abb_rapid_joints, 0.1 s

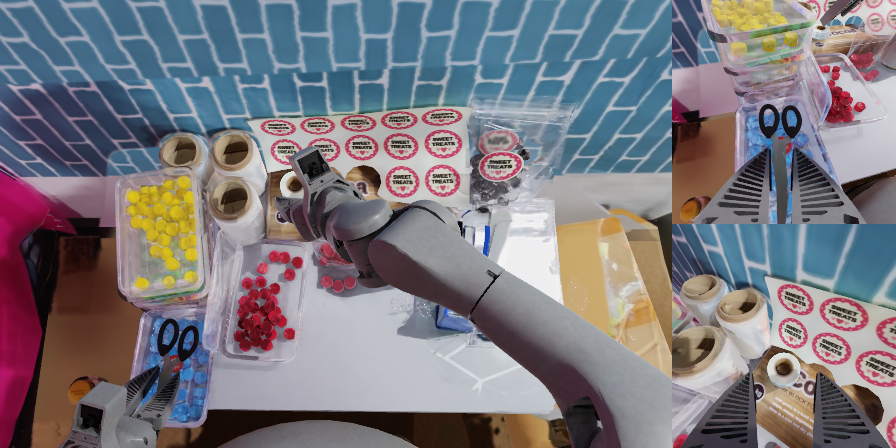R joints 24 -28 -86 -76 96 -41 -24, 704 18 101, 54 32 -78, 50 -86 0, 79. L joints 84 52 -14 -144 -80 57 37, 403 234 61, 62 -15 -77, -24 -97 0, 27. Base. Camera 314 -74 954, 36 4 -93, 0 -100 -4
T_ROB_R: MoveAbsJ [24.0,-27.7,-86.4,-76.0,95.9,-40.6,-24.3], vmax, fine, tool0;
T_ROB_R: g_MoveTo 78.9;
T_ROB_L: MoveAbsJ [84.2,51.7,-14.4,-144.5,-79.8,56.6,37.4], vmax, fine, tool0;
T_ROB_L: g_MoveTo 27.1;
Set_base [0.0,0.0,0.0];

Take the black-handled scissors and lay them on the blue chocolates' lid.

T_ROB_R: g_MoveTo 79.8;
T_ROB_L: g_MoveTo 17.7;
